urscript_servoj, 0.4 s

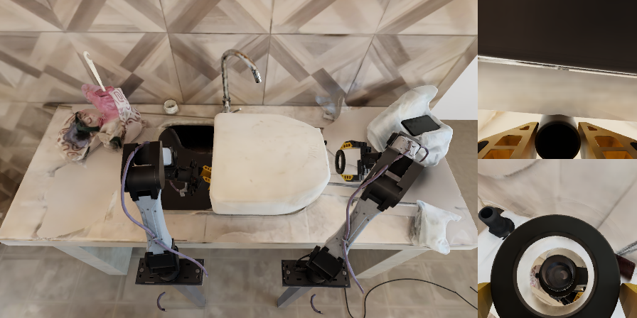R joints -38 129 98 -72 -48 34, 379 -371 83, 35 68 -64, -88 0 -48, 90. L joints 7 120 61 -41 69 -86, 321 113 46, 4 -93 -37, 99 9 -12, 27. Camera -184 8 979, 54 1 -84, 1 -100 0
servoj([-0.6706, 2.2513, 1.7070, -1.2601, -0.8444, 0.5928]) # right
rq_move(10) # right
servoj([0.1144, 2.0951, 1.0582, -0.7146, 1.1957, -1.5078]) # left
rq_move(181) # left

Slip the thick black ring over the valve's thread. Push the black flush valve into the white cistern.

rq_move(64) # right
servoj([0.0455, 2.0284, 0.9905, -0.5441, 1.1958, -1.6691]) # left
rq_move(221) # left
